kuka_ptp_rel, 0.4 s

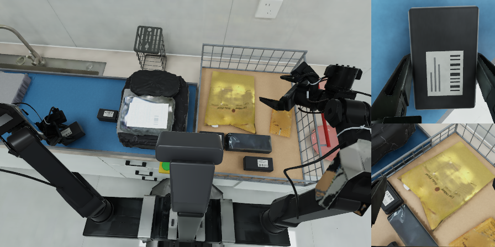R joints -8 85 -88 38 46 -35, 357 -255 350, 58 64 -50, 74 -67 -1, 106. L joints 50 116 -73 48 -37 105, 263 504 99, 31 -39 -87, -79 -62 0, 58. Camera -41 2 936, 41 3 -91, 6 -100 0

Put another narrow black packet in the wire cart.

L: PTP_REL {A1 0.03, A2 0.30, A3 -0.15, A4 0.29, A5 -0.22, A6 0.23}
L: GRIP(16.4)
